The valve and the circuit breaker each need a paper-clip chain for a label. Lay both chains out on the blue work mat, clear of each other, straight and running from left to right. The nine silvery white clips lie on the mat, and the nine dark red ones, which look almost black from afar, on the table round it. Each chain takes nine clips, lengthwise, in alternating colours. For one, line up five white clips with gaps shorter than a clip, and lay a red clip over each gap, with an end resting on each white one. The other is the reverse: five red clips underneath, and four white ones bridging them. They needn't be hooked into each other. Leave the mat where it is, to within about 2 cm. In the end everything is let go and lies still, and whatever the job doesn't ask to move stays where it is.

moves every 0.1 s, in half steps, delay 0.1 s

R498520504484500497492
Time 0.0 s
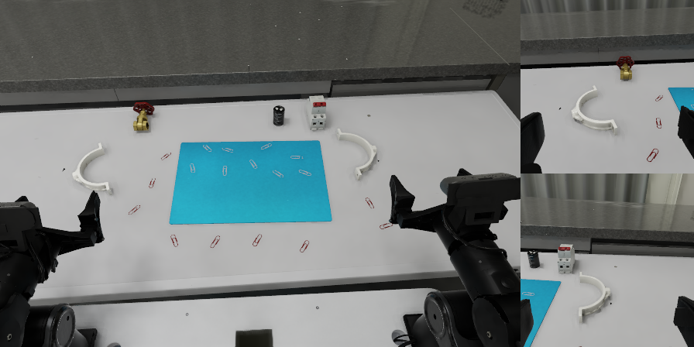C550 R563608336493517598600497507100 L420613329493519598600504506100

R498538508468498496492
R495548510454498493485
R495538510452496493485
R493516512456496491485
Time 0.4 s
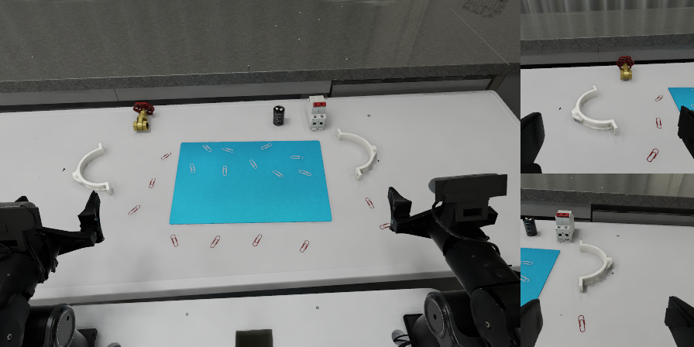C550 R563618336493537593600497508083 L420613329493519598600504506100

R493504514458494491485
R493502518458494491485
R491502519456494491485
R491502521456492491485
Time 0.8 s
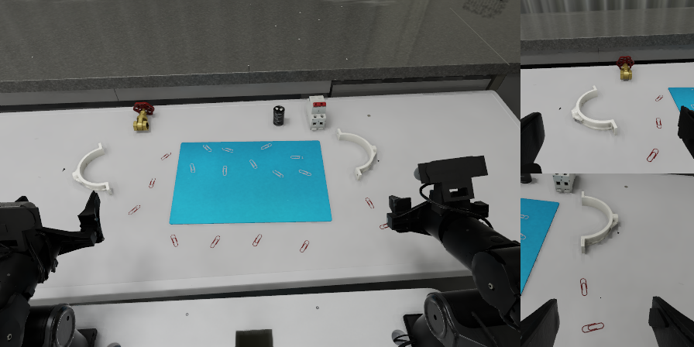C550 R562623336493559581599496511063 L420613329493519598600504506100

R491500523454492491485
R488502527454492491485
R488504529454492491485
R488508533454492491487
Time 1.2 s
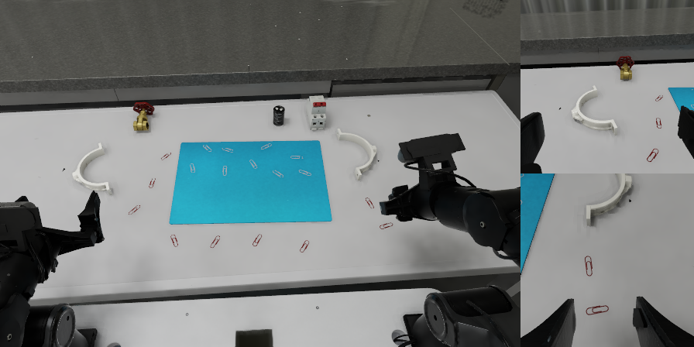C550 R560627339494581558598496517037 L420613329493519598600504506100

R488510533452490491493
R486514535452488491500
R484516537450488491500
R482520535452488493500
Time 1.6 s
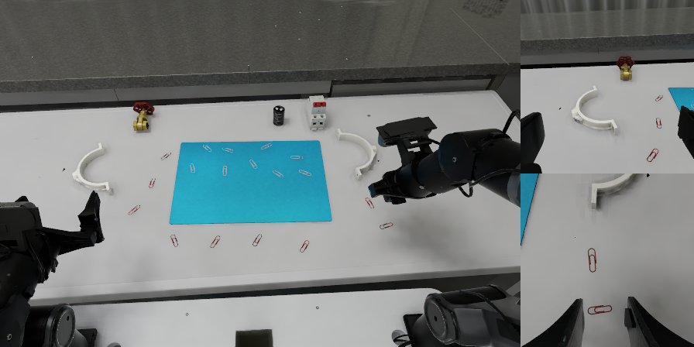C550 R559632345496594533597496523028 L420613329493519598600504506100

R484518529458490493500
R487514521464490496500
R489510511472492496500
R492506504480494497500
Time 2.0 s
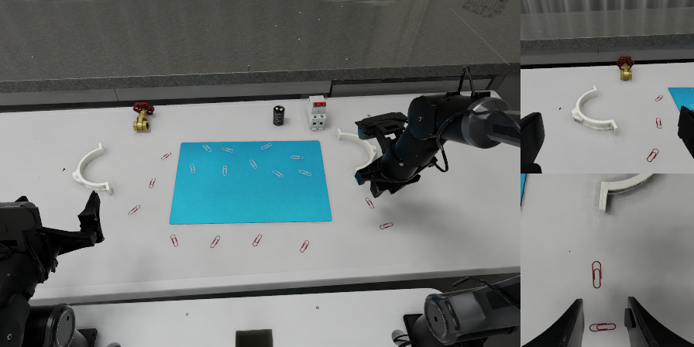C550 R557638351498599512596499527028 L420613329493519598600504506100

R494502498484496497500
R496498496486496499500
R496496496488496499500
R496494494488496499500
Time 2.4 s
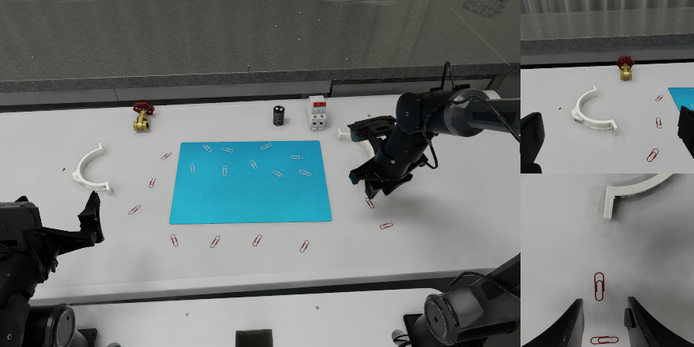C550 R556642353499600505596500529028 L420613329493519598600504506100

R496494494488496499500
R496490494490496499500
R498484492492496500500
R498480492494496500500
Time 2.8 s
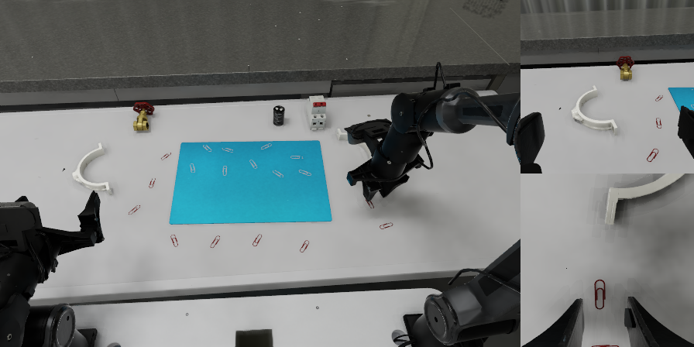C550 R555644353499600502596500529028 L420613329493519598600504506100

R499476490494496500500
R499476490494498500500
R499476490494498500500
R499478488494498500500
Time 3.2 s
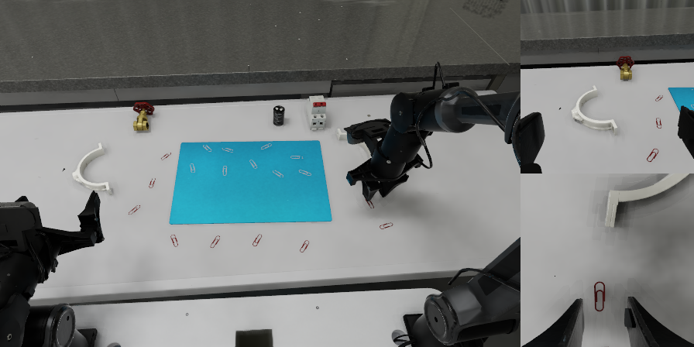C550 R555644354499600502595500530028 L420613329493519598600504506100

R499482486494498500500
R499486488
R500488492
R500492496
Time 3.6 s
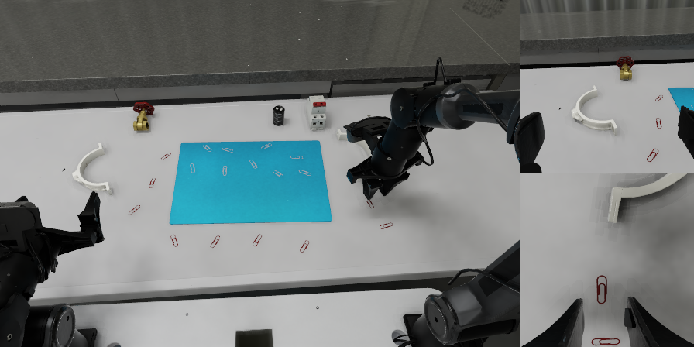C550 R555643353499600500595501530028 L420613329493519598600504506100

R500498498
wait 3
R498516498
R498532496
R498538494
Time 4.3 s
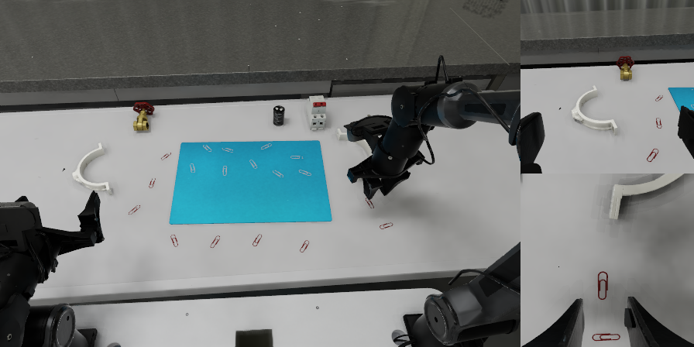C550 R555642353499600500595501531028 L420613329493519598600504506100

R498538494
R498536494
R500534494
R500530496
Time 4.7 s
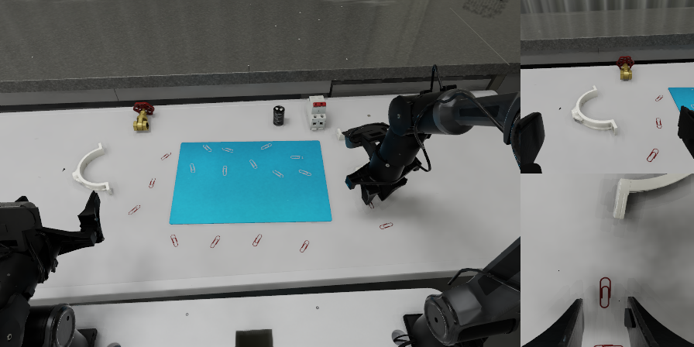C550 R555646352499600500595501531028 L420613329493519598600504506100

R500528496
R500526496
R500528494
R500526494
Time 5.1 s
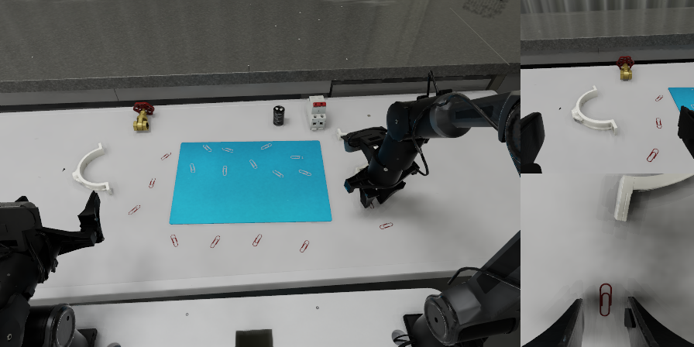C550 R555648352499600500595501531028 L420613329493519598600504506100

R502524496
R502520496498500500492
R502516496498500500492
R502516494498500498486
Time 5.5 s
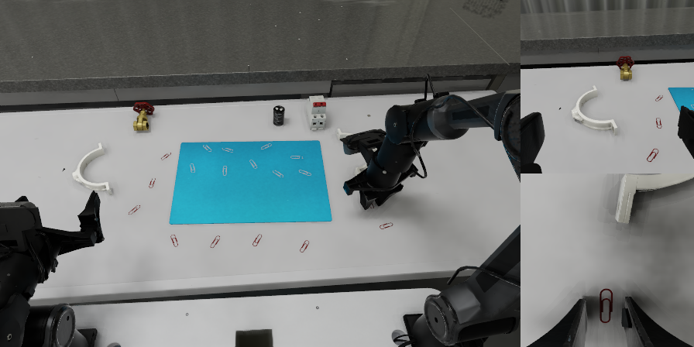C550 R554650352499600500595501531022 L420613329493519598600504506100

R502514494498500498487
R502514494498502498490
R502514494498502500493
R502514494498502500493
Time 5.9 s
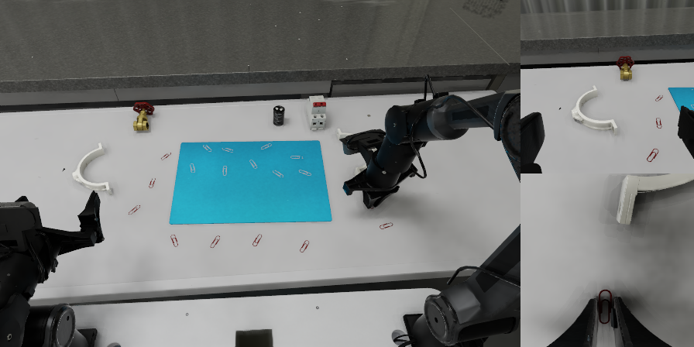C550 R554650352499600500595501531008 L420613329493519598600504506100

R502512494498500500495
R502512494
R502488494
R502464494
R476454499498490498492
R447450509498478498492
R431454516500472498492
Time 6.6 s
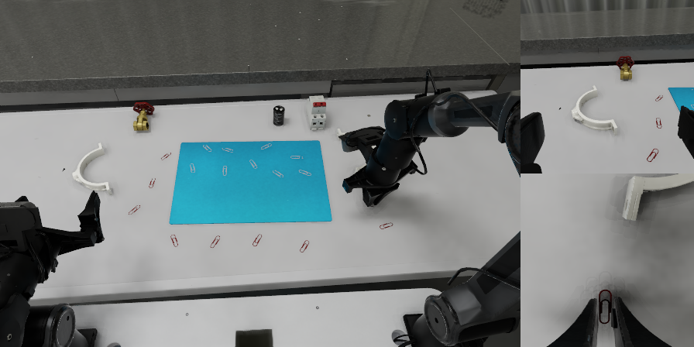C550 R552647352499600499594501534008 L420613329493519598600504506100

R425462517500468500492
R423472517500466498492
R435480514498470498492
R433484514498464498492
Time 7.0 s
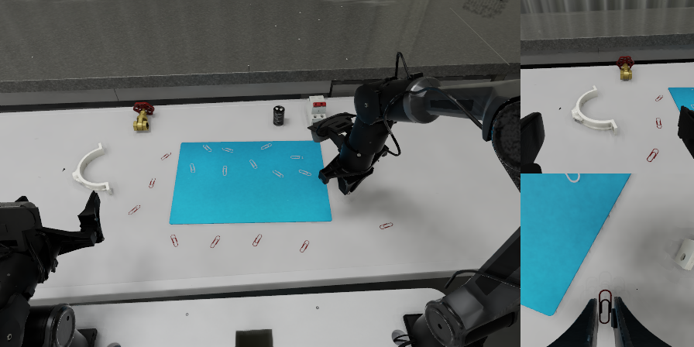C550 R539641355499600500586501550008 L420613329493519598600504506100

R429486516500458498492
R447488511500468498492
R449490509500466498492
R445490511500462498492
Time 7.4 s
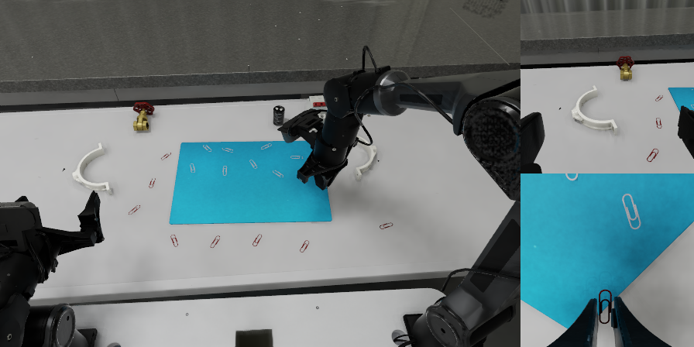C550 R529640357499600500575501566008 L420613329493519598600504506100

R441492512500454500492
R443492513500454500492
R463492508500466500492
R470492506500468500492
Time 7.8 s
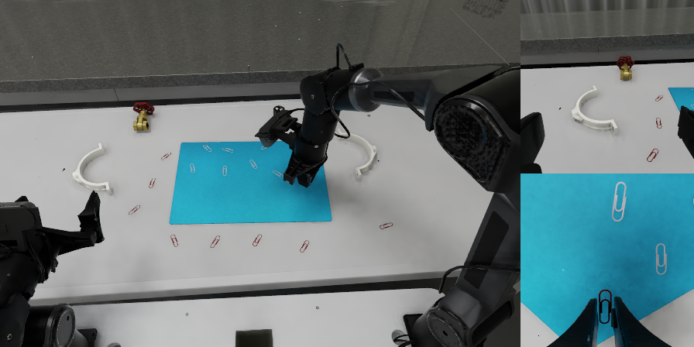C550 R520641359500600499557501582008 L420613329493519598600504506100

R472492504500468500492
R474492504502470500492
R476492503502468500492
R480492503502468502492
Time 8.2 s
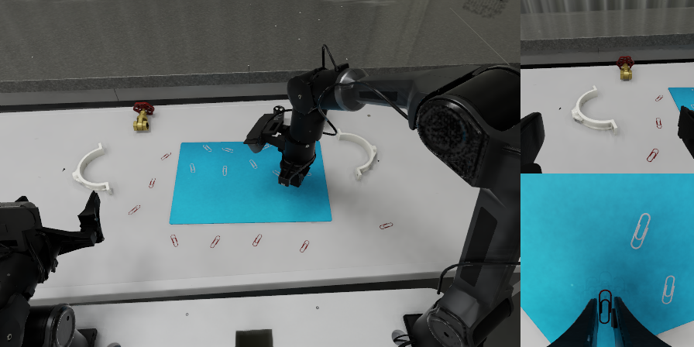C550 R516642360501600499543501590008 L420613329493519598600504506100

R482490505502466502492
R486488503500478502492
R486490503500472502492
R488492501500464500492
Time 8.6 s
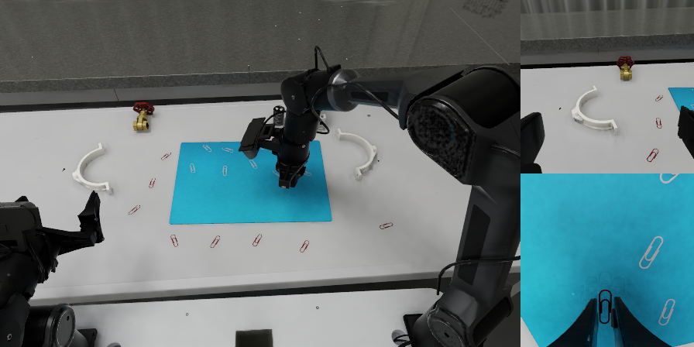C550 R514644361501600499527501596008 L420613329493519598600504506100

R490492499502454500492
R492490498502450502492
R496488498500466502492
R496484500500482502492
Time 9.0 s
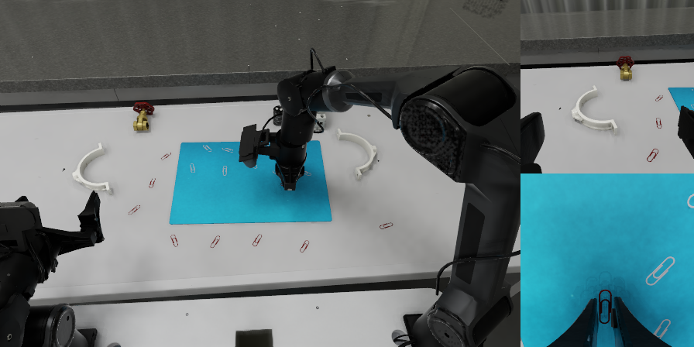C550 R513645361501600499504501600008 L420613329493519598600504506100

R496484502502494502492
R498482500
R498482500
R498482500
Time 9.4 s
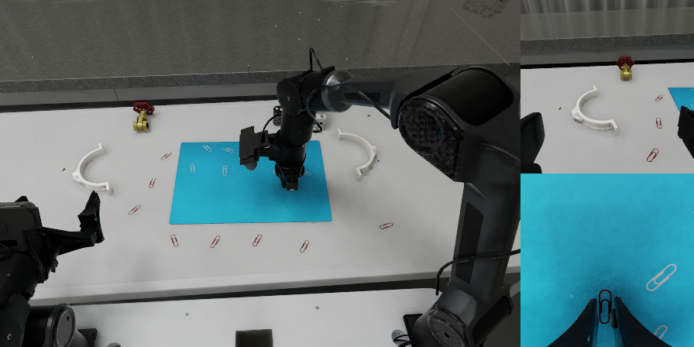C550 R512645361501600499499501600008 L420613329493519598600504506100

R498484500
R498486500
R498488500
R500492500
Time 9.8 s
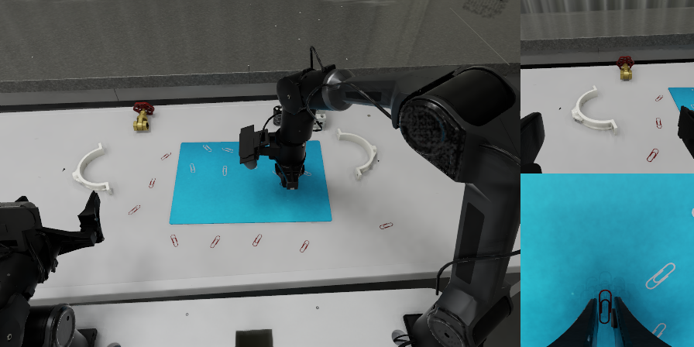C550 R512644361501600499499501600008 L420613329493519598600504506100

hold
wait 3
R502522502
R504542504
R504542504
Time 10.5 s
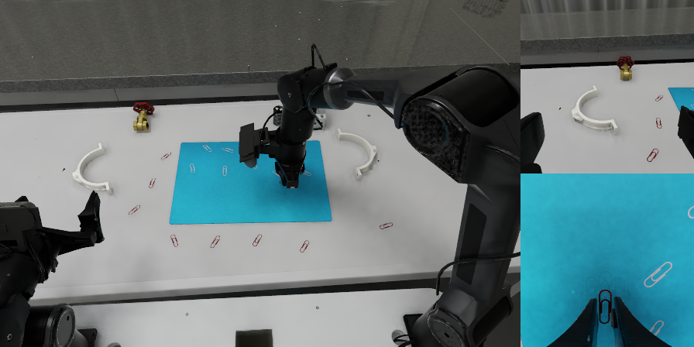C550 R512644361500600499499501600008 L420613329493519598600504506100

R504540502
R504528502
R504522502
R504518502
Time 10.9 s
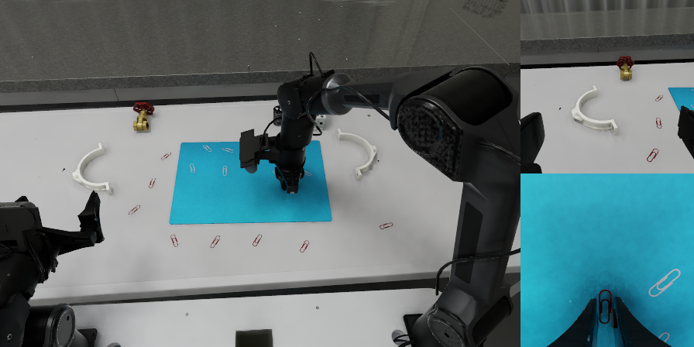C550 R512647361500600499498501600008 L420613329493519598600504506100

R504518500
R504518500
R504518500
R504514500498502500514
R504508500498502500508
